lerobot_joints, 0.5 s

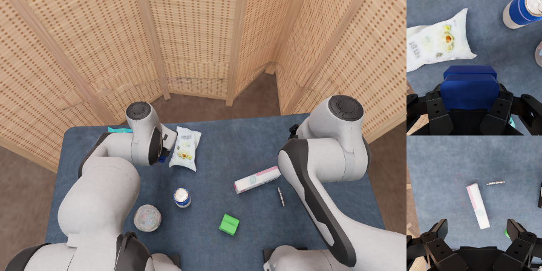R joints 1 -42 1 -152 1 113 46, 337 -239 339, 4 1 -100, -100 0 -4, 85. L joints -4 -7 0 -148 0 141 65, 435 222 179, -1 0 -100, -92 40 1, 61. Camera 78 54 1122, 40 -1 -91, -5 -100 -1
{"right_j1.pos": 0.7, "right_j2.pos": -41.6, "right_j3.pos": 0.6, "right_j4.pos": -152.3, "right_j5.pos": 1.1, "right_j6.pos": 112.9, "right_j7.pos": 46.0, "right_grip.pos": 100, "left_j1.pos": -3.6, "left_j2.pos": -7.2, "left_j3.pos": -0.4, "left_j4.pos": -147.9, "left_j5.pos": -0.2, "left_j6.pos": 140.5, "left_j7.pos": 65.3, "left_grip.pos": 72}

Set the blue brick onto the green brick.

{"right_j1.pos": 0.7, "right_j2.pos": -41.6, "right_j3.pos": 0.6, "right_j4.pos": -152.3, "right_j5.pos": 1.1, "right_j6.pos": 112.9, "right_j7.pos": 46.0, "right_grip.pos": 100, "left_j1.pos": -8.0, "left_j2.pos": -16.3, "left_j3.pos": -5.3, "left_j4.pos": -156.9, "left_j5.pos": -2.3, "left_j6.pos": 140.7, "left_j7.pos": 58.3, "left_grip.pos": 25}
